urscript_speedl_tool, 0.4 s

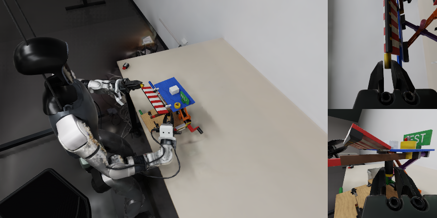R 23 651 509, 9 -29 95, 99 -4 -11, 13. L -98 599 636, 93 -33 -18, 36 91 20, 11. Camera 792, 0 77 64, 100 0 0

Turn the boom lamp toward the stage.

speedl(in_tool([0.002, 0.000, 0.000, 0.00, 0.00, 0.00]), a=5) # right
rq_move(255) # right
speedl(in_tool([0.000, 0.000, 0.000, 0.00, 0.00, 0.00]), a=5) # left
rq_move(255) # left
